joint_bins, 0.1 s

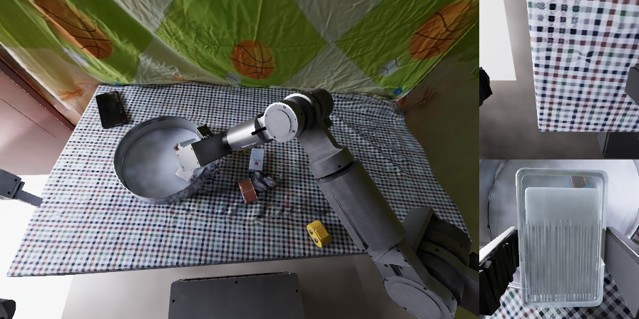R joints 143 -107 -96 -49 7 76 1, 519 119 126, 27 53 -80, 56 -77 -31, 52. L joints 56 73 -87 -105 -13 141 -21, 412 535 104, -2 1 -100, 1 -100 -1, 96. Camera 265 51 580, 46 -9 -88, -6 -100 7

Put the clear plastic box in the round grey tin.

131 126 126 137 131 121 124 123 128 128 128 128 128 128 128 255
